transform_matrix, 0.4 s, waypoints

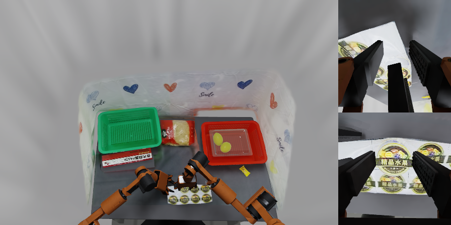R 334 -45 29, 0 0 -100, 8 -100 0, 51. L 340 18 20, 0 -44 -90, 98 -19 10, 36. Camera 49 54 1330, 50 -1 -87, 1 -100 2
right matrix: 0.996 0.085 0.000 0.334 0.085 -0.996 0.001 -0.045 0.000 -0.001 -1.000 0.029; gripper: 0.051
left matrix: 0.215 0.977 0.004 0.340 0.875 -0.191 -0.445 0.018 -0.434 0.099 -0.896 0.020; gripper: 0.036

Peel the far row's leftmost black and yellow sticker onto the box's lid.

right matrix: 0.997 0.082 0.004 0.379 0.082 -0.997 0.007 -0.089 0.004 -0.006 -1.000 0.092; gripper: 0.047
left matrix: 0.222 0.975 0.001 0.340 0.876 -0.199 -0.439 0.020 -0.428 0.098 -0.898 0.026
